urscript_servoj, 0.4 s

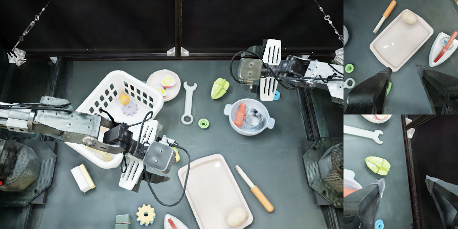R joints -37 -21 45 -24 19 -23, 248 -181 189, 55 51 -67, 80 -8 60, 61. L joints -3 -6 23 -9 33 25, -42 23 203, -13 -64 -76, -93 34 -13, 36. Camera -222 7 851, 44 1 -90, 1 -100 -1
servoj([-0.6498, -0.3653, 0.7856, -0.4144, 0.3366, -0.3939]) # right
rq_move(0) # right
servoj([-0.0509, -0.1035, 0.3953, -0.1620, 0.5835, 0.4328]) # left
rq_move(104) # left

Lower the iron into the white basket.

servoj([-0.8273, -0.3916, 0.7677, -0.2518, 0.4816, -0.7439]) # right
servoj([-0.1108, -0.0228, 0.2676, -0.1323, 0.7166, 0.4800]) # left
rq_move(106) # left
